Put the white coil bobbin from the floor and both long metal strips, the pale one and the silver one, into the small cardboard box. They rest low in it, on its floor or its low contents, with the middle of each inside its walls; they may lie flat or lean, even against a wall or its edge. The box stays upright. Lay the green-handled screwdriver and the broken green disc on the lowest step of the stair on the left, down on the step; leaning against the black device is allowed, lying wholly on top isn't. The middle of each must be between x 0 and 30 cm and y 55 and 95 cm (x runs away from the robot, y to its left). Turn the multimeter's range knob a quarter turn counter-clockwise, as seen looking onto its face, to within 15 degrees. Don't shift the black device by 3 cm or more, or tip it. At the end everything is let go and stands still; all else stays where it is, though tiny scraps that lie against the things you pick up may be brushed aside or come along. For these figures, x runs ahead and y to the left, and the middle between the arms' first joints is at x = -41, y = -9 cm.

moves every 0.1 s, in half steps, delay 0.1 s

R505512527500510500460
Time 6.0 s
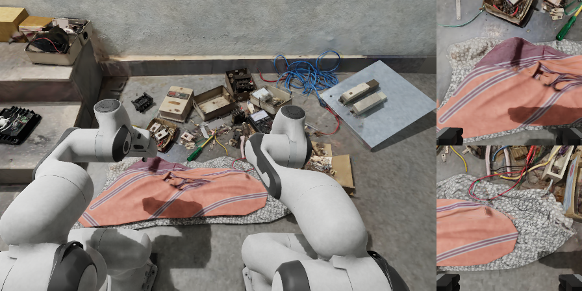C555 R556713377499600499600500497078e553625263 L426713380501600499600499497078e423625266

R507524554500520500460
R510536580500528500462
R509536569497524499484
R507542578496526500506
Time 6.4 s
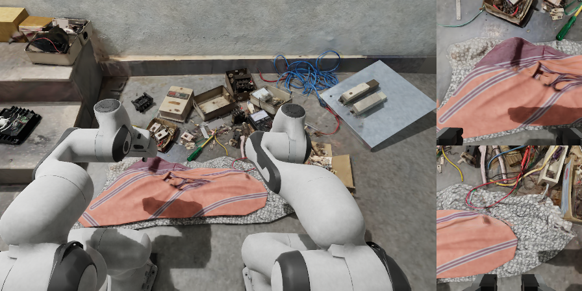C555 R557714382500600501599500490020e553623268 L426713380501600499600499497078e423625266

R506544585496528500500
R506546596496532500500
R509550604497536502500
R509554609497536502500
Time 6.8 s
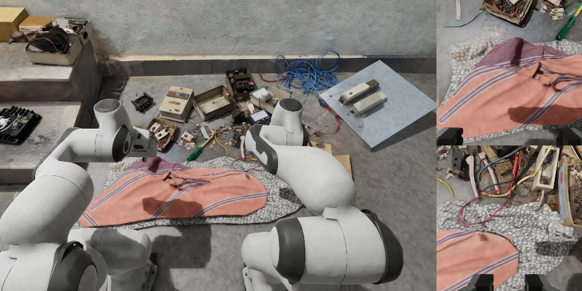C555 R559719392500600501597500477024e553620282 L426713380501600499600499497078e423625266

R509556609497536502500
R507558610497536502500
R507556610497538502500
R507556610497538502500
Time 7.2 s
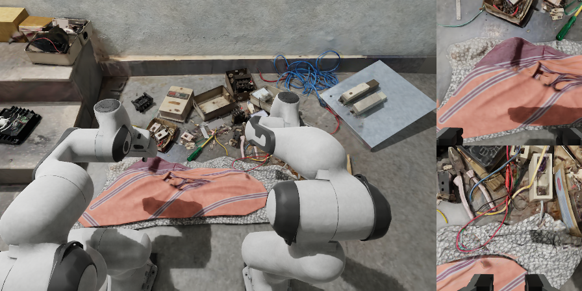C555 R560725406501600501592500460024e554619300 L426713380501600499600499497078e423625266

R505544583497528502500
R505544583498526501500
R507544586498528501500
R509546597500532500500
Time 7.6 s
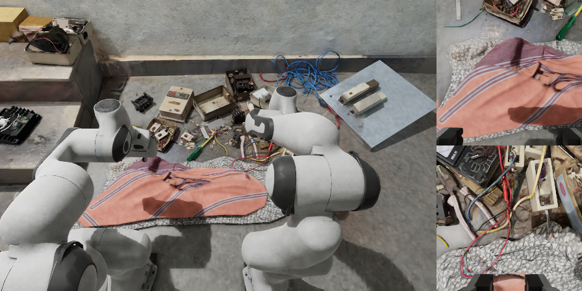C555 R562730417500600500585500447024e555621314 L426713380501600499600499497078e423625266

R511552605500534500500
R512556609500536500500
R513558611497536499500
R513562608497536499500
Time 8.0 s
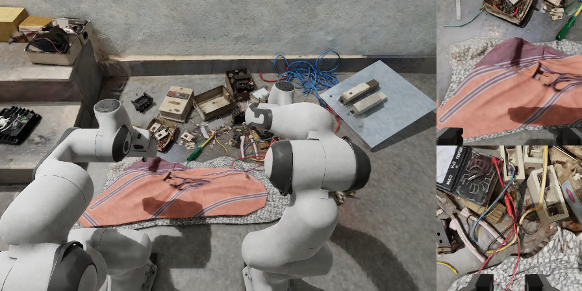C555 R563735429499600500575501434024e556625327 L426713380501600499600499497078e423625266

R515566607499534498500
R515570603499534498500
R512572595499534498500
R508568584499532498500
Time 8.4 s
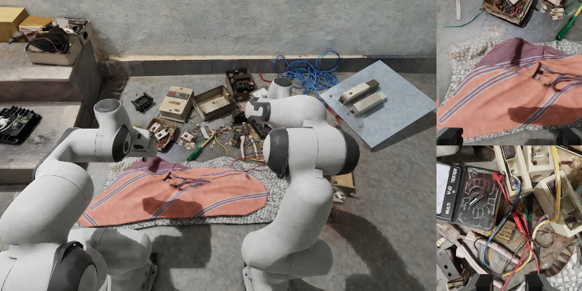C555 R564742441499600500565501424024e558631338 L426713380501600499600499497078e423625266

R505562571501528497500
R502554562501522497500
R501540548501518497500
R499534542501514497500
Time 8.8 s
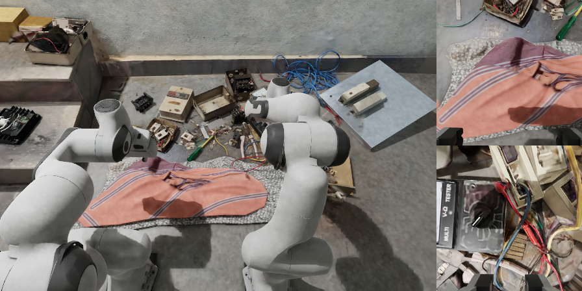C555 R565751450499600499553500415024e558638349 L426713380501600499600499497078e423625266

R500530535501514497500
R500528531502512499500
R500526528502512499500
R499526526502510499500
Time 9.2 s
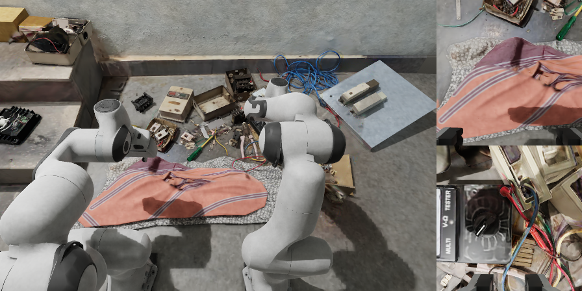C555 R565754453500600499548499412024e558641352 L426713380501600499600499497078e423625266

R499526526502510499500
R498526524502510499500
R499522522502508499500
R499516517502506499500
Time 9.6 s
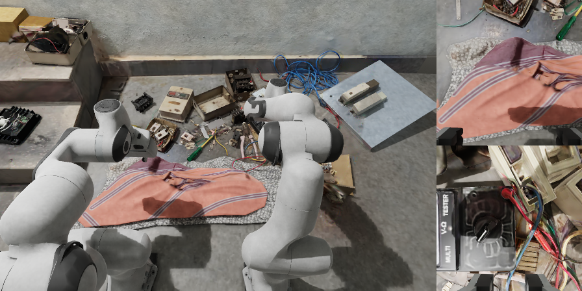C555 R566756455500600499545499411024e558643354 L426713380501600499600499497078e423625266

R498512515
R497510514
R498510513
R498510513
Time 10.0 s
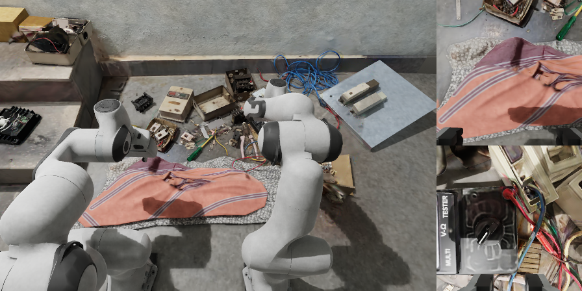C555 R566757456500600499544499410024e558644355 L426713380501600499600499497078e423625266

R497510511
R498508508
R499504505
hold
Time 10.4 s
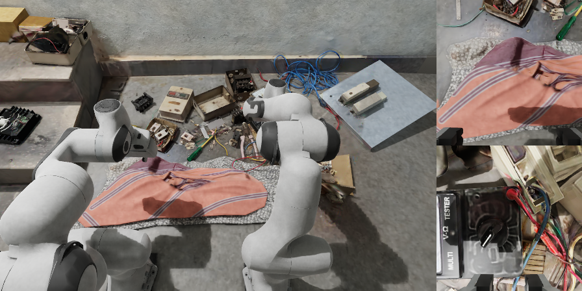C555 R565758457500600500543499410024e557645356 L426713380501600499600499497078e423625266

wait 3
R501498497
R500498496
R500498496
R500498496
R500498496
R500498496
R500498496
R500498496
R500498496
R500498496
R500498496
R500498496
R500498496500538500500
R501498497500576500500
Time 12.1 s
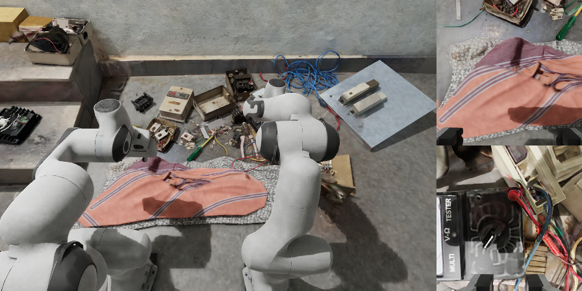C555 R565758458500600500541500409024e557646357 L426713380501600499600499497078e423625266

R501498497500606500500
R499498498500618500500
R507508512499586498500
R515518526499550498500
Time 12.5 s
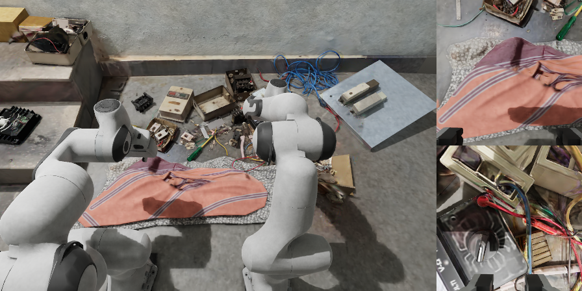C555 R566758458499600500494500400024e555646357 L426713380501600499600499497078e423625266

R519522528499524498500
R521528536497512499500
R521530539497506499500
R517530541
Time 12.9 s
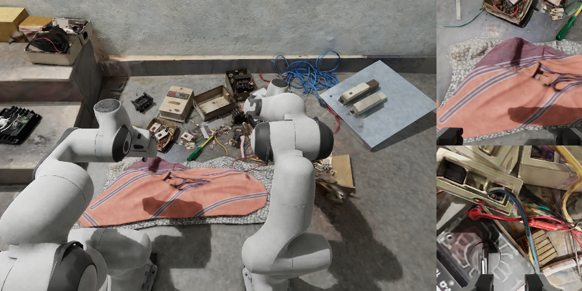C555 R568759459500600500479500402024e554647358 L426713380501600499600499497078e423625266

R513526534
R510526529
R510526524
R508524521
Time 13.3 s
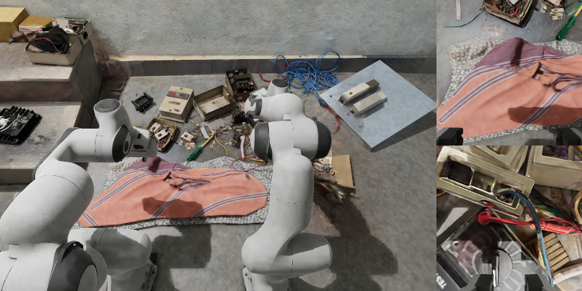C555 R570762462500600501478501402024e554650360 L426713380501600499600499497078e423625266

R507524519
R506524518
R507526516
R506528515
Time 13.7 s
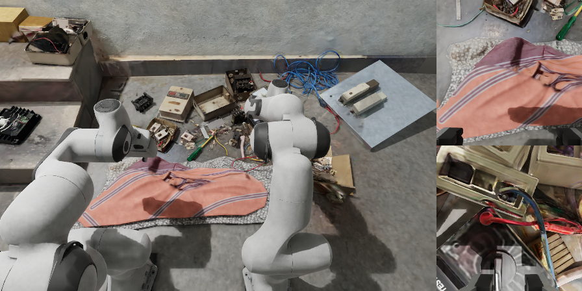C555 R570763462500600500478500403024e554651361 L426713380501600499600499497078e423625266

R506526515
R506524515
R506524515
R506524515
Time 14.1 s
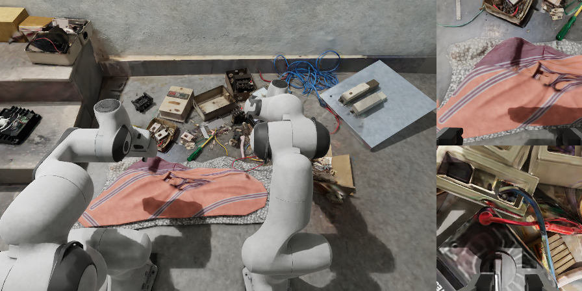C555 R570764462500600500478500403024e554652362 L426713380501600499600499497078e423625266

R506522515
R504516511
R501504509
R496494505
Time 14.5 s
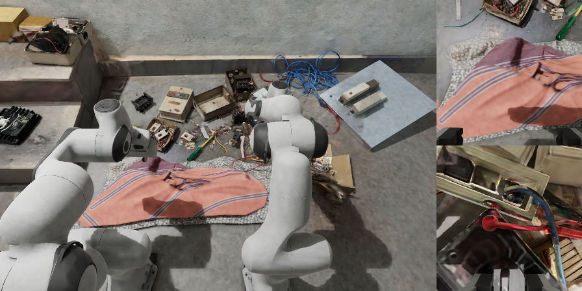C555 R571767464500600499477499403024e555655364 L426713380501600499600499497078e423625266

R493494500
R495494499
R493494497
R496494498
R496494498
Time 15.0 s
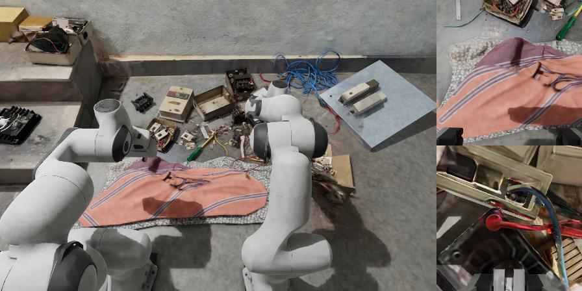C555 R571767465500600499477499403024e555656364 L426713380501600499600499497078e423625266

R498494497
R498494497
R500494496
R500494496
R501494497
R502494496
R502494496
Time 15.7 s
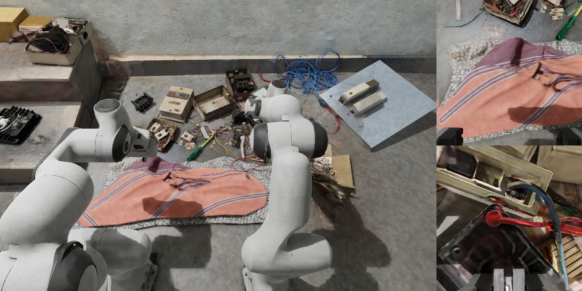C555 R570767465500600499477499403024e555655364 L426713380501600499600499497078e423625266

R502496496
R501498495
R501500495
R501502495
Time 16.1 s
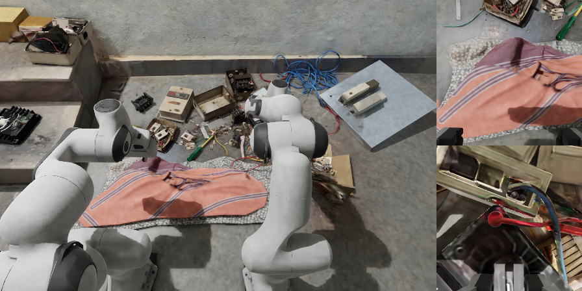C555 R570766465500600499477499403024e555655364 L426713380501600499600499497078e423625266

hold
hold
hold
hold
